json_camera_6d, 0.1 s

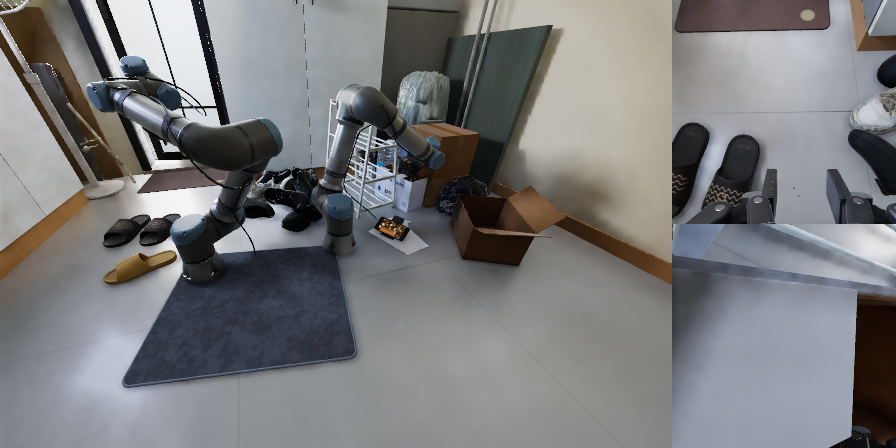R 385 -252 1462, -30 45 84, -50 -82 26, 48. L -693 -346 1041, -17 49 86, 95 -14 27, 39. Camera 700, 0 -84 -54
{"right": {"position": [0.385, -0.252, 1.462], "rotation": [-0.810, 0.344, -0.475, -0.503, -0.824, 0.263], "gripper": 0.048}, "left": {"position": [-0.693, -0.346, 1.041], "rotation": [-0.248, -0.864, 0.439, 0.953, -0.137, 0.269], "gripper": 0.039}}

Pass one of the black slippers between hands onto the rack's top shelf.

{"right": {"position": [0.385, -0.252, 1.462], "rotation": [-0.810, 0.345, -0.474, -0.504, -0.823, 0.263], "gripper": 0.048}, "left": {"position": [-0.693, -0.346, 1.041], "rotation": [-0.248, -0.864, 0.439, 0.953, -0.137, 0.269], "gripper": 0.038}}
